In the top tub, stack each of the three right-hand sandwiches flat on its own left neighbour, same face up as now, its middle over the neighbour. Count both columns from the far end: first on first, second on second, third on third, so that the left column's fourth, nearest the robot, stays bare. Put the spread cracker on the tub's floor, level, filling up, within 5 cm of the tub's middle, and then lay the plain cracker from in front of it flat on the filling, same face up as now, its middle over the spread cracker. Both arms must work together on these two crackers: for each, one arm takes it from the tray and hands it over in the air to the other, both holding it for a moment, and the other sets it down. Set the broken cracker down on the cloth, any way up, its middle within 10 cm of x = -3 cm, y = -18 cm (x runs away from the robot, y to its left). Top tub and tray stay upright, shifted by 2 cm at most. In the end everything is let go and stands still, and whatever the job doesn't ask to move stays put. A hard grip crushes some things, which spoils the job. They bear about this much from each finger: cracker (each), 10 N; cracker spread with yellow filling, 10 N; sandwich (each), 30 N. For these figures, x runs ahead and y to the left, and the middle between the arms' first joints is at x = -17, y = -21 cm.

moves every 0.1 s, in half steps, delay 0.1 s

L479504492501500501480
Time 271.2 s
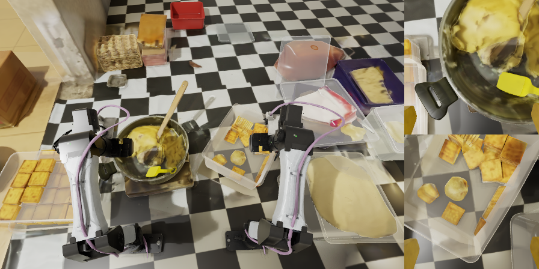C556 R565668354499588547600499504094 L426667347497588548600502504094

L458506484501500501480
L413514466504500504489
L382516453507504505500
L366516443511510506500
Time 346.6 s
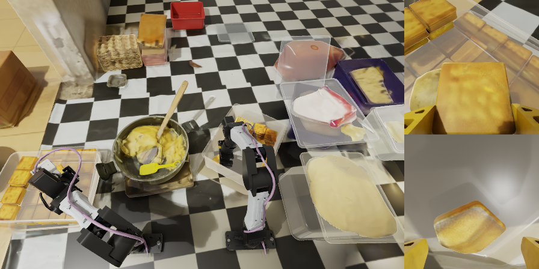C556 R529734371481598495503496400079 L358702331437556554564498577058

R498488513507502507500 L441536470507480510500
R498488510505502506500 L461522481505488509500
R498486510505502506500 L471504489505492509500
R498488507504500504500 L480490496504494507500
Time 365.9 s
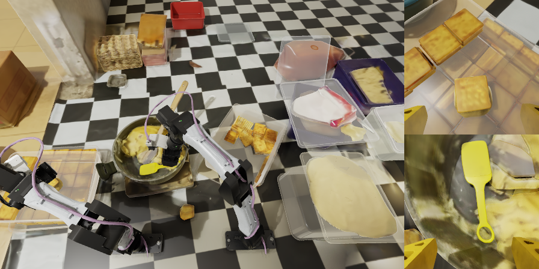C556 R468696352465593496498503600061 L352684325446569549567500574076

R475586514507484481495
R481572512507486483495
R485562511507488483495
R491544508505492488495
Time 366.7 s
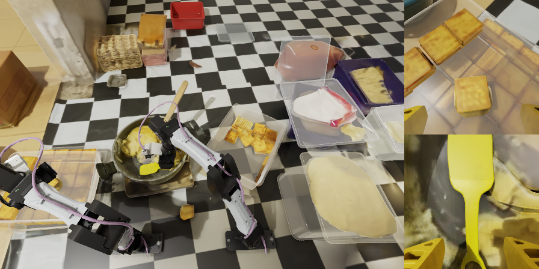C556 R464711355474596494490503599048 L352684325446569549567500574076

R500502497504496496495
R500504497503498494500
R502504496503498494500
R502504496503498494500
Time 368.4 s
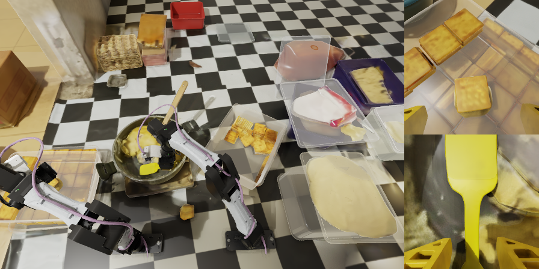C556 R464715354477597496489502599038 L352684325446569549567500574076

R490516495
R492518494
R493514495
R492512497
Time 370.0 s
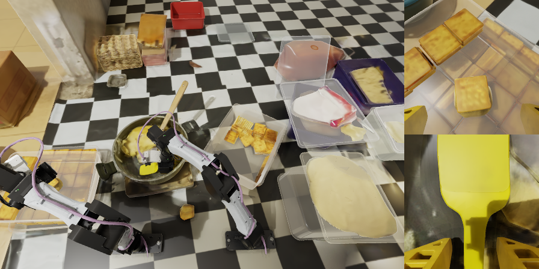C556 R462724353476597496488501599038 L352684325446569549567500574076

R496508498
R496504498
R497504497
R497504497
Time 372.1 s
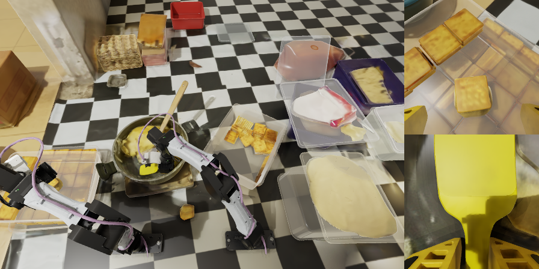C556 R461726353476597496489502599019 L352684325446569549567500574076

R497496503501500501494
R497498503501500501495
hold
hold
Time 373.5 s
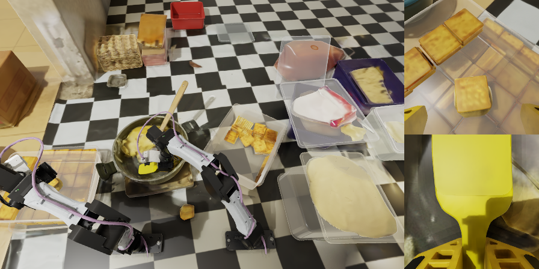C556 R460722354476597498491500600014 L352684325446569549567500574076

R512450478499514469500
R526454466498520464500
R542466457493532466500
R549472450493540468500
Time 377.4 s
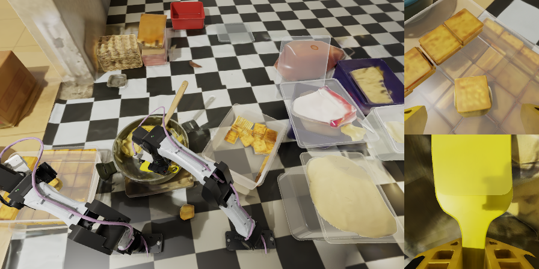C556 R465705342496600501531500595014 L352684325446569549567500574076

R500524500497500494500
R500522500497500494500
R500526500496500493500
R500526500498500491500
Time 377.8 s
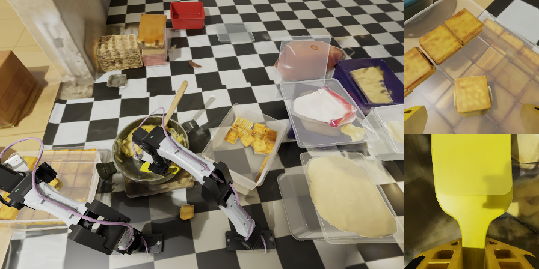C556 R465707342497600501531500595014 L352684325446569549567500574076

R501526499498500491500
R503530497495500491500
R502532496495500491500
R500500500500500500500
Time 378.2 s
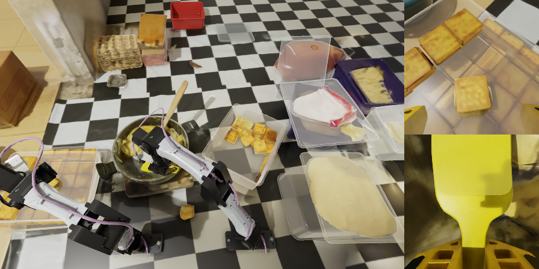C556 R465708343498600502531499595014 L352684325446569549567500574076

R500500500
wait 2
R500498497493504504500
R500498497486508505500
R499498496481512509500
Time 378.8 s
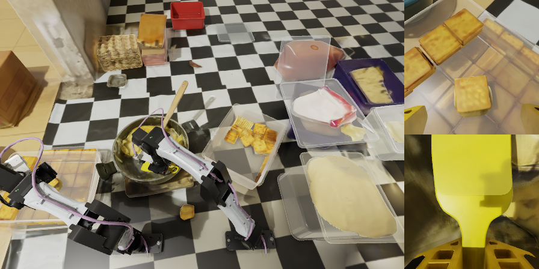C556 R465708344498600502531499595014 L352684325446569549567500574076

R497500494475516511500
R502504496475516511500
R502504496475516511500
R497506494478514509500
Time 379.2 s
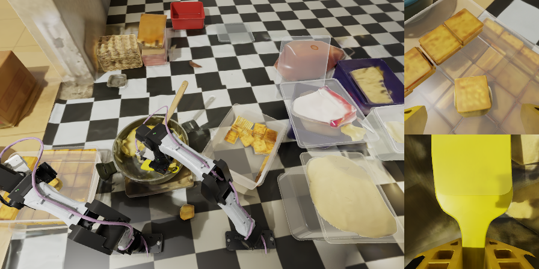C556 R465708344492599493538510592014 L352684325446569549567500574076

R498510491480512507500
R498514491483508502500
R498518491486506499500
R500520494487506498500
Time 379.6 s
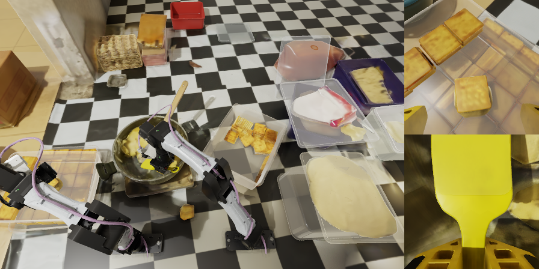C556 R465708344489599488541516590014 L352684325446569549567500574076

R500518494489506497500
R503516494490506498500
R504516496490506498500
R504518496489506497500
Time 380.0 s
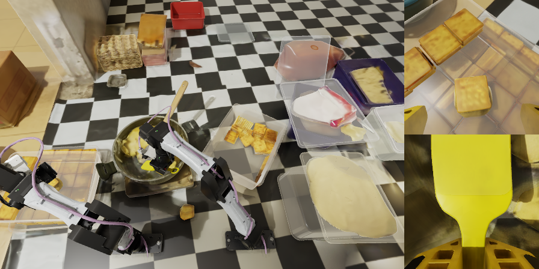C556 R465710343490598486542517589014 L352684325446569549567500574076

R503520497490506495500
R503518497492504497500
R503514497492504497500
R503512497493502498500
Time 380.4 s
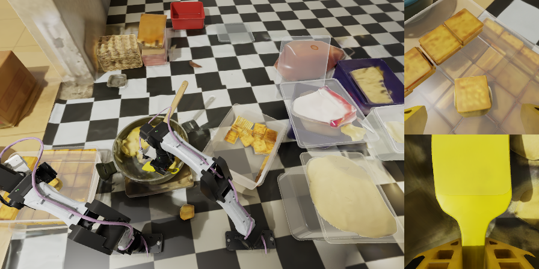C556 R465711343490598485543518588014 L352684325446569549567500574076

R502512496493502498500
R502510496493502498500
R501512499493502498500
R503510497493502498500
R501508499
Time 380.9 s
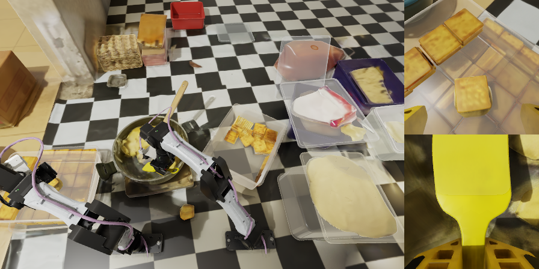C556 R465712343490598483544520588014 L352684325446569549567500574076

hold
hold
hold
R500496500
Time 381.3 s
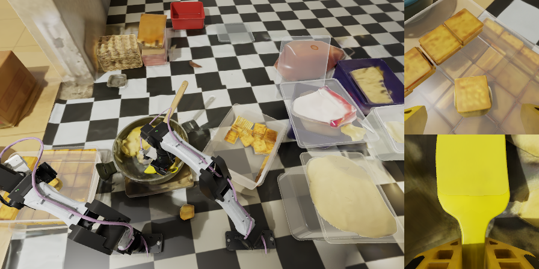C556 R465713343491598481545521587014 L352684325446569549567500574076

R499494501
R499494501
R499494501
hold
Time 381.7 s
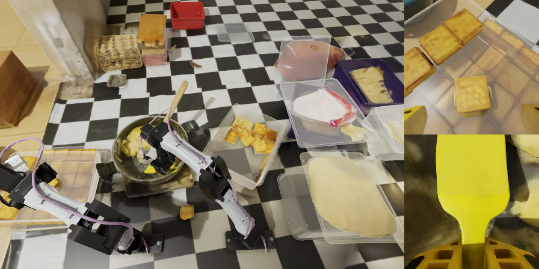C556 R465713343491598481544521587014 L352684325446569549567500574076

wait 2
R501500499
R501502499
R501504499
R503506497
R503508497
R503506497
R500500500
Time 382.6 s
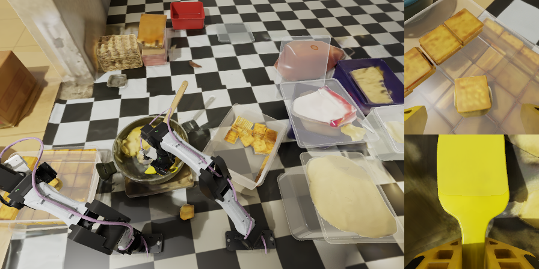C556 R465714343491598481545521587014 L352684325446569549567500574076

hold
hold
hold
R500500500500500500511
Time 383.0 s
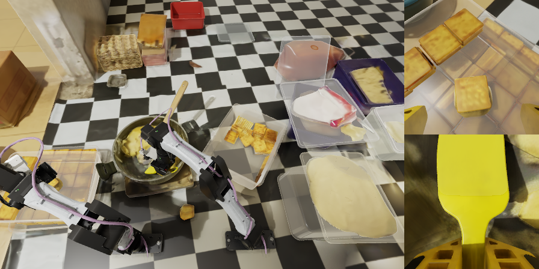C556 R465714343491598481545521587014 L352684325446569549567500574076

R500500500500500500511
R501500499500500500507
R502500496
R502500496
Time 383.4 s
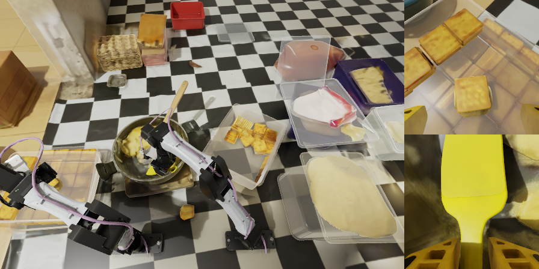C556 R465714343490598482545521587024 L352684325446569549567500574076

R502500496
R502500496
R503500497
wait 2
R503498497
R503498497
R504486499
R504476502503500503500
R507458505505500506500
R507444507508500512500
R508424512513500515537
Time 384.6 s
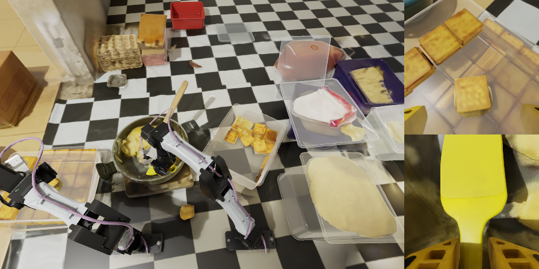C556 R465713343490598482545521587024 L352684325446569549567500574076

R508408515517500519537
R505390512524498521520
R500378508530496524500
R505374520537494526500
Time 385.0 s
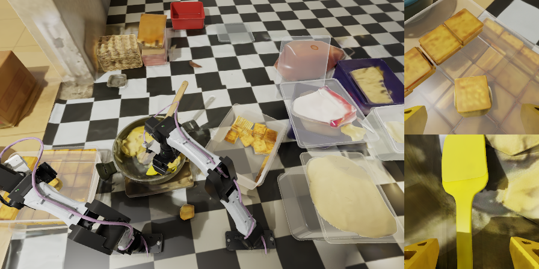C556 R468701346482598489546518587060 L352684325446569549567500574076

R514374528541494525500
R539392537539494519500
R557406545535492515500
R563428549530492513500
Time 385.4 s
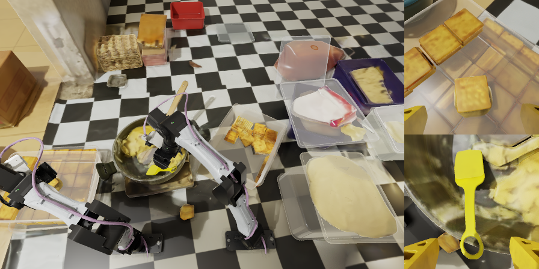C556 R472685347472596502542510590060 L352684325446569549567500574076

R560446546528492513500
R534466531522492510500
R509474525521492511500
R490480525519492509500
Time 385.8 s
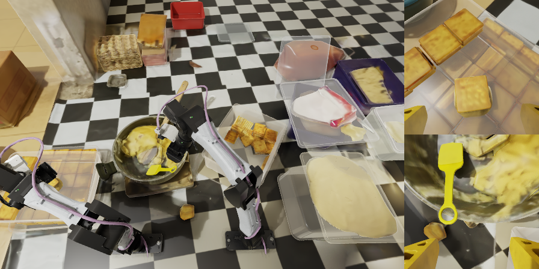C556 R482680351470595508541505591060 L352684325446569549567500574076

R488484522515496508500
R488482522515496508500
R489482521512498508500
R491482519512498508500
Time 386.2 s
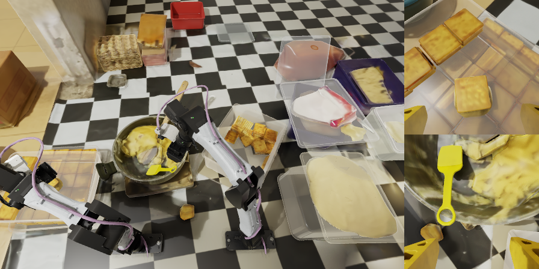C556 R481680352469595509539504592060 L352684325446569549567500574076

R495484515510500505500
R498486510507500505500
R501488507
R503492503
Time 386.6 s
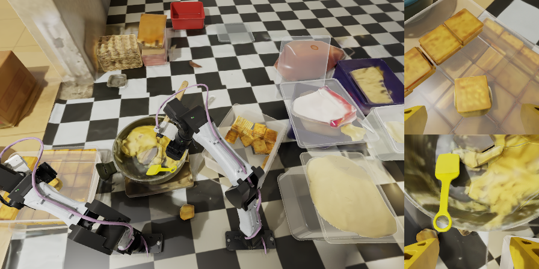C556 R480678353467593512538501593060 L352684325446569549567500574076

R503496500
hold
hold
hold
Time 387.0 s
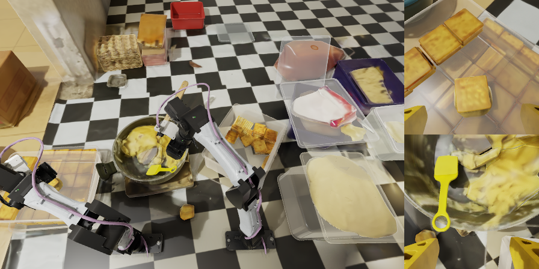C556 R480678354466593513538501592060 L352684325446569549567500574076

hold
hold
hold
hold
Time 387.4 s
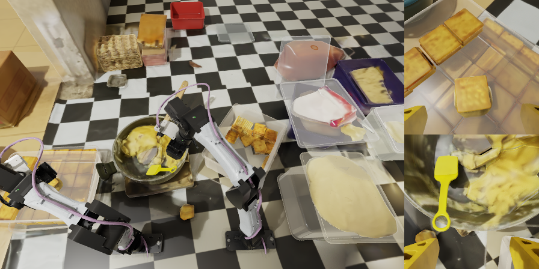C556 R480677353466593513538501592060 L352684325446569549567500574076

hold
hold
hold
hold
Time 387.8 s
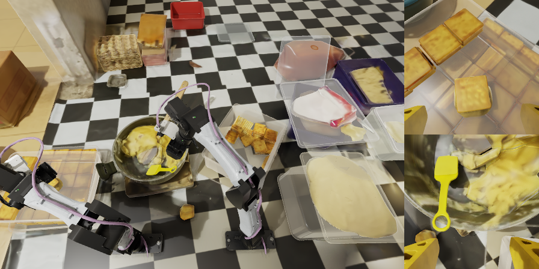C556 R480677353466593513538501592060 L352684325446569549567500574076

hold
hold
hold
hold
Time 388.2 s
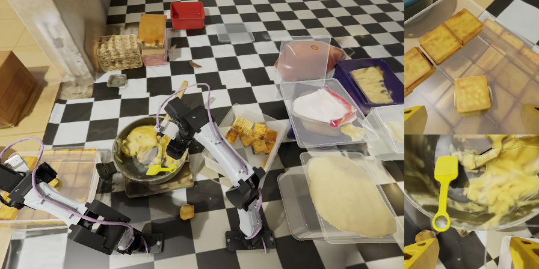C556 R480677353466593513538501592060 L352684325446569549567500574076

done
